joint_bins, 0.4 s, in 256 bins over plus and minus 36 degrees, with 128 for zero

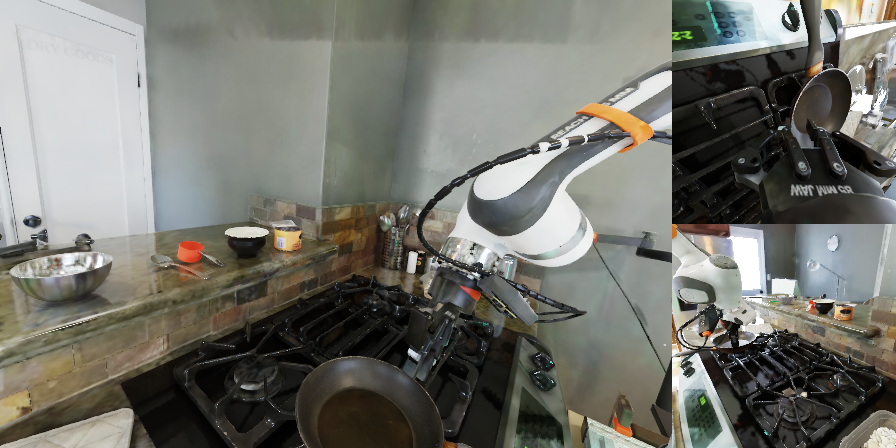R joints 10 -30 -4 -169 44 143 -14, 345 112 117, 14 48 -87, 23 84 50, 33. Camera 230 501 417, 60 -78 -19, -78 -62 8

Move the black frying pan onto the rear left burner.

130 139 132 129 143 136 117 94
